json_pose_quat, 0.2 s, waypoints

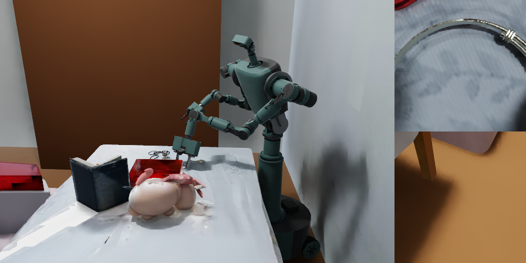R 321 -416 86, 78 0 -63, 1 -100 2, 86. L 508 95 17, 34 23 -91, 58 -82 1, 63. Camera 1020 1740 837, -32 -88 -34, -94 34 0
{"right": {"position": [0.321, -0.416, 0.086], "rotation": [0.008, 0.903, 0.012, 0.430], "gripper": 0.086}, "left": {"position": [0.508, 0.095, 0.017], "rotation": [0.058, -0.932, -0.297, -0.200], "gripper": 0.063}}

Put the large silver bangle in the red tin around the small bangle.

{"right": {"position": [0.322, -0.418, 0.086], "rotation": [0.007, 0.902, 0.011, 0.431]}, "left": {"position": [0.508, 0.096, 0.049], "rotation": [0.055, -0.940, -0.273, -0.198], "gripper": 0.023}}
